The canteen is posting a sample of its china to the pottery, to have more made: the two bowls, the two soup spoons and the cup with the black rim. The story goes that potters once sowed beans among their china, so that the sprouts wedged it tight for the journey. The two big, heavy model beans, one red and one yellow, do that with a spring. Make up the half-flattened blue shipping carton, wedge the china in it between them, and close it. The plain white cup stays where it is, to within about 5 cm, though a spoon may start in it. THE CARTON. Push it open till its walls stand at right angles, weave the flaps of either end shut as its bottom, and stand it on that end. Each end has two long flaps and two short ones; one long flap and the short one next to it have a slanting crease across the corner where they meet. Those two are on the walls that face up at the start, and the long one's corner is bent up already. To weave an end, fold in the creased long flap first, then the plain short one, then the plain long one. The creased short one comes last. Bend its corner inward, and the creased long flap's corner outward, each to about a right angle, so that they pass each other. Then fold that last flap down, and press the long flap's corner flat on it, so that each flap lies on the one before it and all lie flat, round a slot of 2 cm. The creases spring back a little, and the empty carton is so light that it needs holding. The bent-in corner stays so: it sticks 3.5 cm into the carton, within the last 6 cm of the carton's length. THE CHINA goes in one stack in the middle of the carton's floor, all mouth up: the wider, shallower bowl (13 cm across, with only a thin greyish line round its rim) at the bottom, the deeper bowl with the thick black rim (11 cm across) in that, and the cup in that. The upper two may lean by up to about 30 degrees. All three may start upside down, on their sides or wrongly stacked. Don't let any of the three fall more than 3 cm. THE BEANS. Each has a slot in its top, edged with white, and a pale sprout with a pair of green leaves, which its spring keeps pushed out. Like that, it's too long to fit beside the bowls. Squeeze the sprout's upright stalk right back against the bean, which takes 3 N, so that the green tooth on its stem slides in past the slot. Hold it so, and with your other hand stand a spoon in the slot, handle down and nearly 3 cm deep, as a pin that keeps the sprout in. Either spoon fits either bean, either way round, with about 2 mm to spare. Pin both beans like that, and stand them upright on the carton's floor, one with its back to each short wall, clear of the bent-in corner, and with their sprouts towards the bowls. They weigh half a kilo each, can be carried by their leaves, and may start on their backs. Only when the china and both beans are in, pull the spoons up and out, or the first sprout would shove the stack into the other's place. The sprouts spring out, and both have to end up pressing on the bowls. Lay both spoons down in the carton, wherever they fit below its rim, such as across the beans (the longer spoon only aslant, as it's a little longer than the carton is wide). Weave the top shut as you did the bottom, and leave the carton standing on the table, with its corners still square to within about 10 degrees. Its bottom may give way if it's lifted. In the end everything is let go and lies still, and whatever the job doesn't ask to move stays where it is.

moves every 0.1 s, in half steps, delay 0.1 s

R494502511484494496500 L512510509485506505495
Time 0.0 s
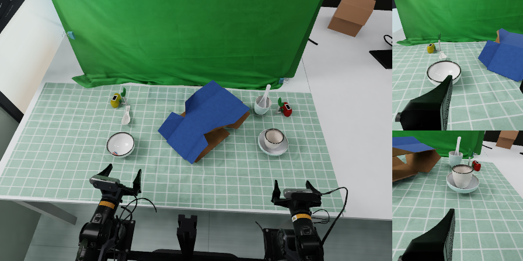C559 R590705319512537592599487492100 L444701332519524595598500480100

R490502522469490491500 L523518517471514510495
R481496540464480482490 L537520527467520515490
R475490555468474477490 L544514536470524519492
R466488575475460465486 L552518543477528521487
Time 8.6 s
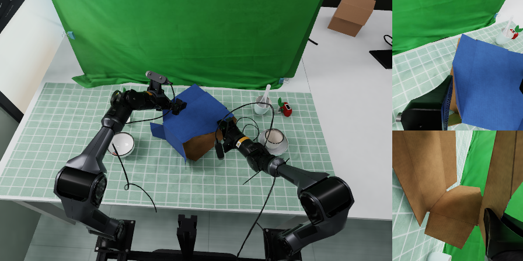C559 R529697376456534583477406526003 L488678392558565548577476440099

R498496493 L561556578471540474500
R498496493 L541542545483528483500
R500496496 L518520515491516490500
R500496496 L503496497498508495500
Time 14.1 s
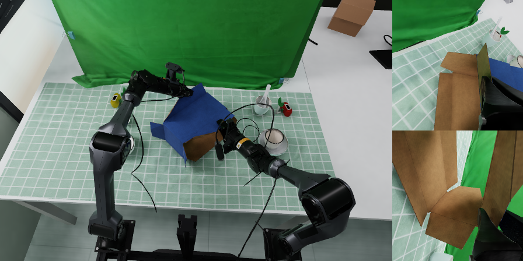C559 R529697375455534583478406527021 L502689408573561530561460432003

R520488486 L498504495
R543482471 L498504495
R554478464499502504500 L500504496
R555478467493504508500 L499504497
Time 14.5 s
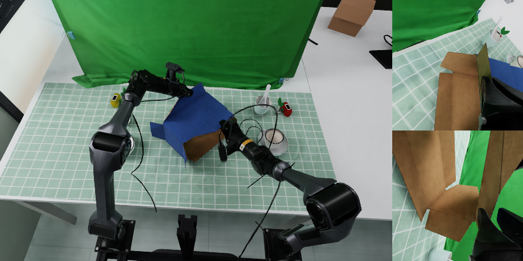C559 R533693371455532583479405525021 L502689408573562530562460432003

R535472487483512530485 L499504497
R517468506474520548485 L499504497
R495480526469526561488 L499504497
R482486542467530567500 L499504497
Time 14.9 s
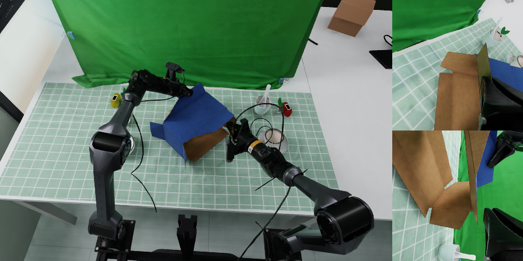C559 R536687371455531584504407536000 L502689408573562530562460432003

R475510544465530570500 L499504497
R474534542463530572500 L499504497
R483560528463532576500 L501504498
R494570517465534579500
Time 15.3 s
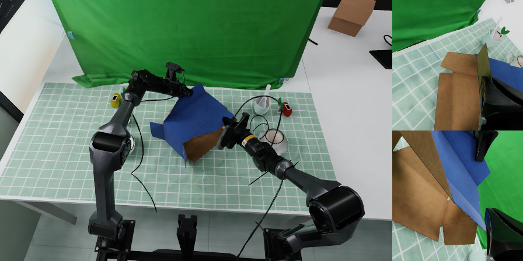C559 R532691377458531585546426549000 L502689408573562530562460432003

R501578509466534581500
R505588504464534580500
R496582511467530573500
R487570519469528567500
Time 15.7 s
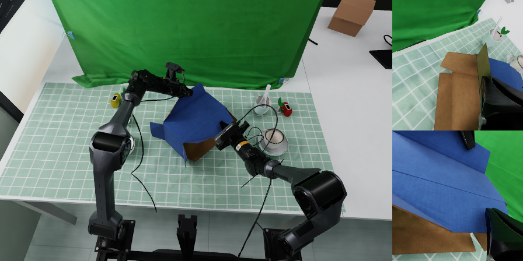C559 R531702378461528588581466547000 L502689408573562530562460432003

R476554531470524557500
R466542541472520552500
R476528531482514532500
R487518517491506514500
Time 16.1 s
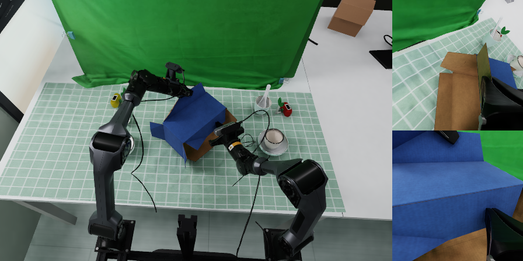C559 R527708383464529589593500538000 L501689408573562530562460432003

R520516480
R546516451 L503502497
R564516436497498497500 L503502497
R575506442 L503502497
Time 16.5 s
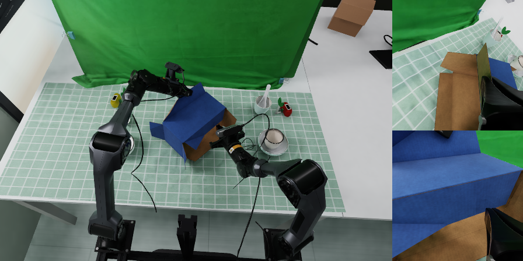C559 R532711377464532588593502537000 L501689408572562530562460432003

R577502482500496496500
R577504516496492494500
R577508546492488493500
R577516558489486490500
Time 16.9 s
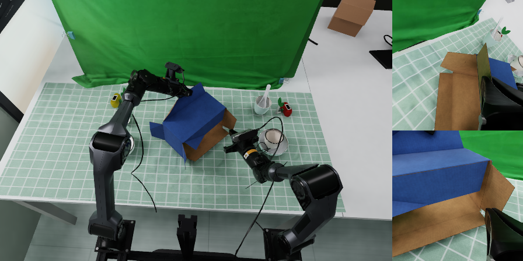C559 R545711377462534586592502539000 L501689408572562530562460432003

R562518563489488490500
R548524560489488490500
R516522555490492492500
R492518550494496493500
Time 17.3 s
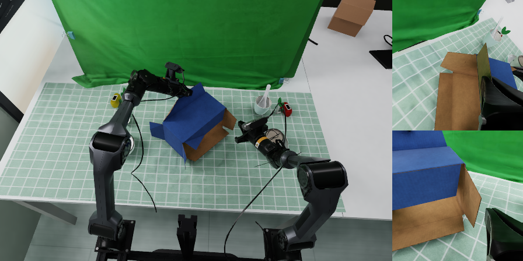C559 R553711388458538583590502544000 L501689408572562530562460432003

R470518517496498494500
R458522482
R450524467
R450524462
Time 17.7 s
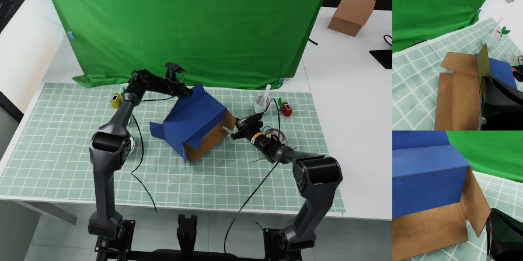C559 R546714388458540581589503545000 L501689408572562530562460432003

R443516475
R437512485
R437508502503500497500
R436510517
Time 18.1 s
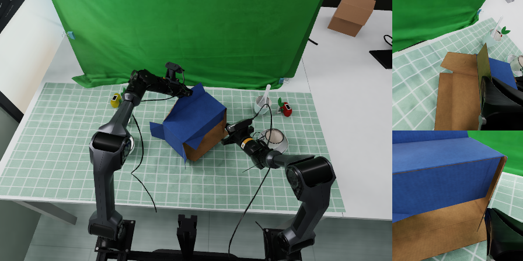C559 R536715385458540582590503544000 L501689408572562530562460432003

R458510516
R479510509
R515512476498498493500
R543514448498496493500
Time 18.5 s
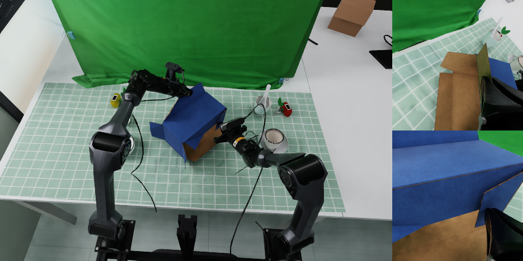C559 R532716386459540582590503543000 L501689408572562530562460432003

R548520428496496492500
R542520428498496495500
R505534436492496493500
R477548442487494489500
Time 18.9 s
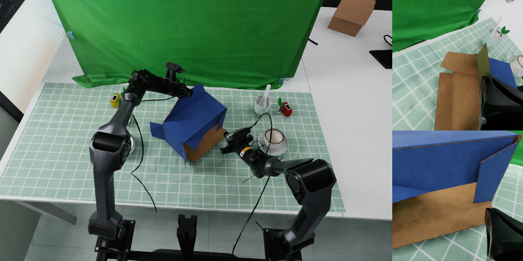C559 R538719375459544580589502545000 L502689408573562530562460432003

R452560444481492487500
R447570442478492483500
R453570461478494483500
R458560482482496485500
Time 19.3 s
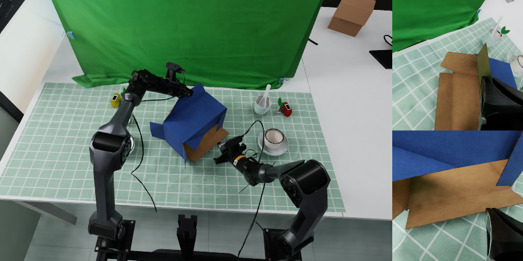C559 R528728365457553573587503549000 L502689408573562530562460432003

R465522508489498490500
R469490527496498492500
R469472538
R466458547
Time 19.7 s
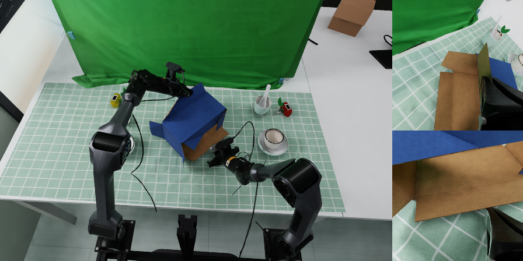C559 R524731366460561569587502549000 L501689408572562531562462431003

R456456554507498498500 L503502497
R451462557506498500500 L507504494
R464478540504498500500 L510508491
R479498522 L513512488494502500498
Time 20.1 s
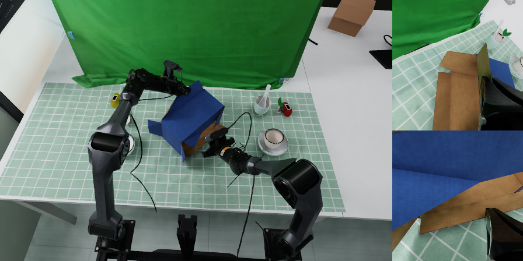C559 R518722375459556572588503548000 L500688409572561532563462432003

R520520473498496493500 L512510490
R551522438498496493500
R536510420505494498500
R509494418513490505500 L499498504
